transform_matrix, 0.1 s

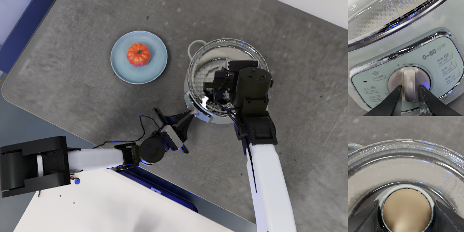R 485 -60 181, 69 33 -65, 43 -90 0, 45. L 339 -4 90, 90 -35 -25, -43 -80 -42, 12. Camera 205 -20 796, 16 8 -98, 43 -90 0
right matrix: 0.585 0.433 0.686 0.485 0.281 -0.901 0.330 -0.060 0.761 0.000 -0.649 0.181; gripper: 0.045
left matrix: 0.052 -0.427 0.903 0.339 -0.489 -0.799 -0.350 -0.004 0.871 -0.423 -0.250 0.090; gripper: 0.012

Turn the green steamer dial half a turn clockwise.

right matrix: 0.594 0.437 0.676 0.485 0.294 -0.900 0.323 -0.060 0.749 0.007 -0.663 0.178; gripper: 0.000
left matrix: -0.183 -0.387 0.904 0.340 -0.839 -0.417 -0.348 -0.005 0.512 -0.822 -0.249 0.088; gripper: 0.007
